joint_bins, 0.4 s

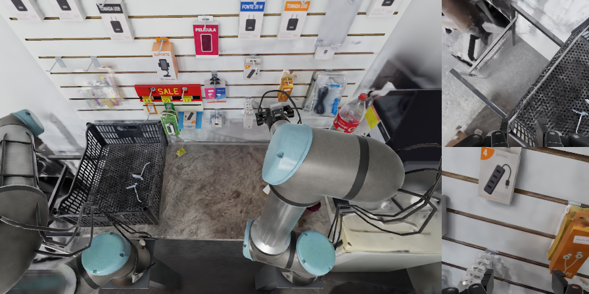R joints 76 -82 145 -221 -74 -200, 548 -232 438, 93 4 -37, 13 -97 22, 71. L joints 127 -98 115 -112 -90 -183, 271 678 421, 7 6 -100, 64 -77 0, 37. Camera -128 -32 1162, 55 0 -83, 0 -100 0

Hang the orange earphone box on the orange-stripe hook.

119 127 126 129 133 141 205 128 128 128 128 128 128 106
